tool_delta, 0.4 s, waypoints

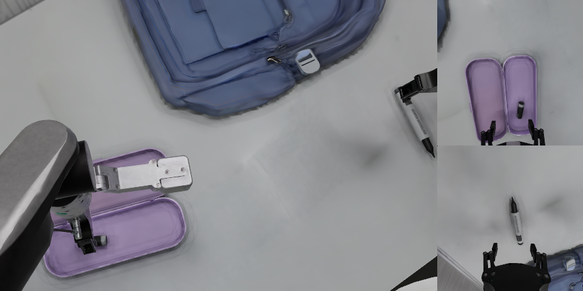R 338 913 371, -9 99 5, -98 -8 -17, 69. L -198 904 165, -6 100 -1, 22 0 -97, 69. Camera 980, 0 96 29, 100 0 0

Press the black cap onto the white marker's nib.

R506496498508497488500 L496519507501501504500
